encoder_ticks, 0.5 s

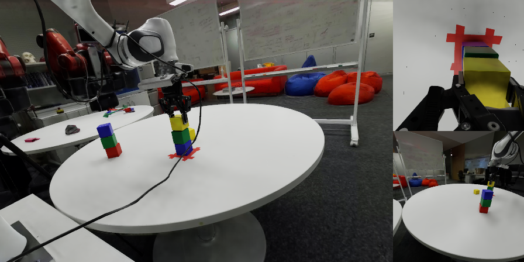R joints 6 16 -16 -122 6 138 -18, 562 -101 131, -1 0 -100, -6 100 0, 50. Camera 40 -568 319, 76 57 -32, 54 -82 -17
2113,2231,1865,660,2116,3614,1844,50

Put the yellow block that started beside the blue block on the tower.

2114,2226,1867,641,2117,3632,1838,87
